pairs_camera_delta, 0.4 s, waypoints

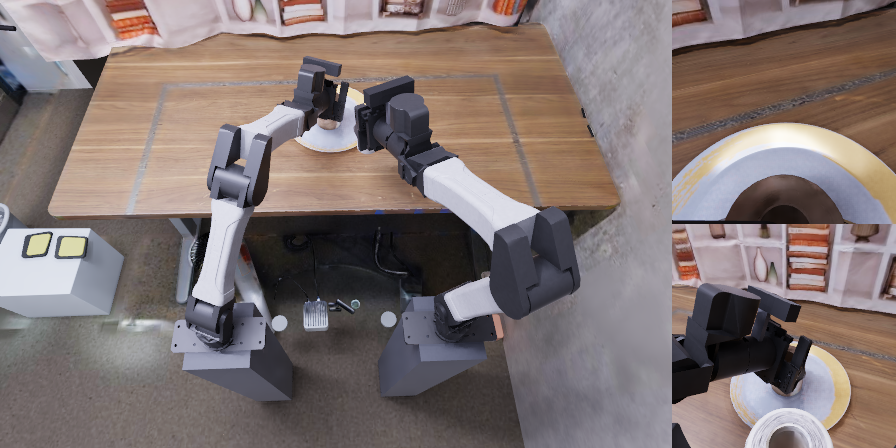R 68 -214 861, -40 -61 68, 91 -37 20, 48. L -20 -329 1089, 31 -51 80, 94 31 -17, 68. Camera 852, 0 -48 -88

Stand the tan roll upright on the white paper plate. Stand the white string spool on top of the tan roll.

R: position x=-1 y=+1 z=+0 rotation rx=+0.0 ry=-0.1 rz=-0.1 grip=-42 | L: position x=+0 y=+2 z=-1 grip=+6
